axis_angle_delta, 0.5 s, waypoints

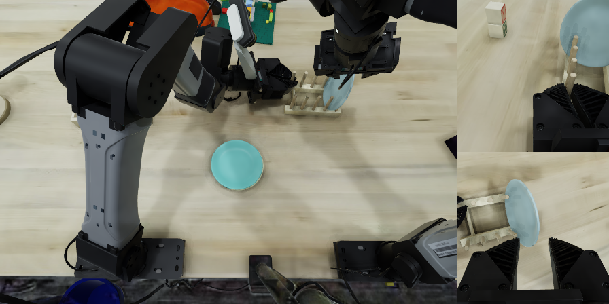R 336 -169 148, 33 -39 -86, -21 -92 34, 37. L 398 -87 41, 16 -96 -21, -99 -17 3, 7. Camera 22 57 530, 36 1 -93, 1 -100 -1

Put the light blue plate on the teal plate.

right position: 0.5 -0.3 -1.6; rotation: 0.84 -0.36 0.41 0.1; gripper: 3.7
left position: 0.3 0.2 0.0; rotation: 0.11 0.41 0.90 0.7; gripper: 0.0
